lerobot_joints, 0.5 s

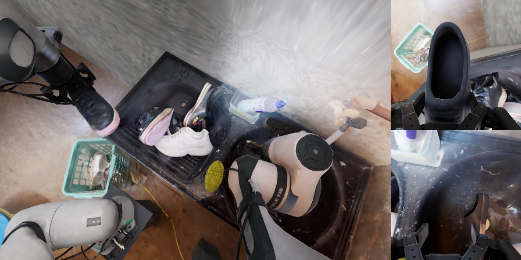R joints 15 -7 0 -144 0 151 5, 499 -120 901, 24 6 -97, 16 -99 -2, 76. L joints 39 -30 1 -140 0 110 -37, 301 501 1031, 0 -1 -100, 97 -25 0, 77. Camera 229 6 1572, 30 18 -94, 54 -84 1
{"right_j1.pos": 14.9, "right_j2.pos": -7.3, "right_j3.pos": -0.3, "right_j4.pos": -144.2, "right_j5.pos": -0.1, "right_j6.pos": 150.9, "right_j7.pos": 4.9, "right_grip.pos": 85, "left_j1.pos": 38.7, "left_j2.pos": -29.5, "left_j3.pos": 1.3, "left_j4.pos": -139.8, "left_j5.pos": 0.3, "left_j6.pos": 110.0, "left_j7.pos": -36.8, "left_grip.pos": 86}

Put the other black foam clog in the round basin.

{"right_j1.pos": 17.7, "right_j2.pos": -8.0, "right_j3.pos": 4.8, "right_j4.pos": -140.7, "right_j5.pos": -0.4, "right_j6.pos": 150.8, "right_j7.pos": 15.1, "right_grip.pos": 85, "left_j1.pos": 38.7, "left_j2.pos": -29.5, "left_j3.pos": 1.3, "left_j4.pos": -139.8, "left_j5.pos": 0.3, "left_j6.pos": 110.0, "left_j7.pos": -36.8, "left_grip.pos": 42}
